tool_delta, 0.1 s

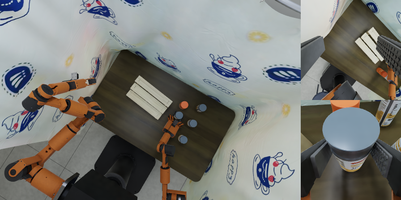R 200 1431 36, 44 65 62, 81 1 -59, 50. L -312 987 188, 14 95 28, 97 -18 15, 73. Camera 1520, 0 100 10, 100 0 0

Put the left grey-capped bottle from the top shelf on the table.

R501498500501501500488 L500500500500500500500
